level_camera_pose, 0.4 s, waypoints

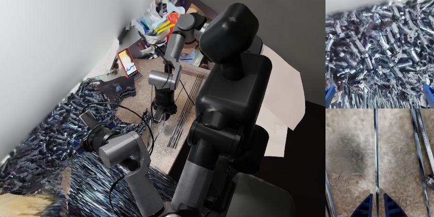R 13 996 715, 0 100 0, -92 0 40, 13. L -290 781 484, -62 57 54, 66 1 75, 102. Camera 1031, 0 79 61, 100 0 0
R503749429500600500408500540013 L428695371438557554566501575102

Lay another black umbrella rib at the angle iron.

R503755429500600500408500540012
